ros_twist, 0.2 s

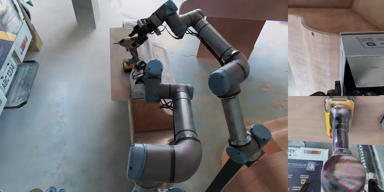R 795 23 481, 30 71 -64, -92 39 0, 88. L 584 58 336, 48 -21 -85, 47 88 5, 8. Camera -133 596 1272, 52 -38 -77, -58 -82 1

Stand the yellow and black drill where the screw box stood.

right_twist: {linear: {x: 0.005, y: 0.009, z: -0.004}, angular: {x: 0.00, y: 0.00, z: 0.00}}
right_gripper: {position: 0.048}
left_twist: {linear: {x: 0.002, y: 0.001, z: 0.000}, angular: {x: 0.00, y: 0.00, z: 0.00}}
left_gripper: {position: 0.008}
